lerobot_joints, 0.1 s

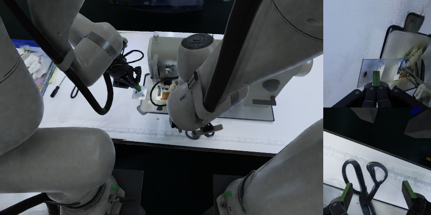R joints 41 -8 -6 -172 -2 156 -161, 223 -65 52, -11 -7 -99, -35 94 -3, 88. L joints 6 13 -10 -151 -62 152 43, 392 143 26, 1 -45 -89, 23 -87 44, 0. Camera -105 0 723, 51 6 -86, 6 -100 -3
{"right_j1.pos": 41.3, "right_j2.pos": -8.4, "right_j3.pos": -5.9, "right_j4.pos": -171.9, "right_j5.pos": -1.8, "right_j6.pos": 156.3, "right_j7.pos": -161.4, "right_grip.pos": 97, "left_j1.pos": 5.7, "left_j2.pos": 12.7, "left_j3.pos": -10.1, "left_j4.pos": -150.6, "left_j5.pos": -62.0, "left_j6.pos": 151.7, "left_j7.pos": 42.6, "left_grip.pos": 0}

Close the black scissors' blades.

{"right_j1.pos": 41.4, "right_j2.pos": -8.0, "right_j3.pos": -5.9, "right_j4.pos": -171.8, "right_j5.pos": -1.7, "right_j6.pos": 156.5, "right_j7.pos": -161.3, "right_grip.pos": 97, "left_j1.pos": 5.7, "left_j2.pos": 12.7, "left_j3.pos": -10.1, "left_j4.pos": -150.6, "left_j5.pos": -62.0, "left_j6.pos": 151.7, "left_j7.pos": 42.6, "left_grip.pos": 0}
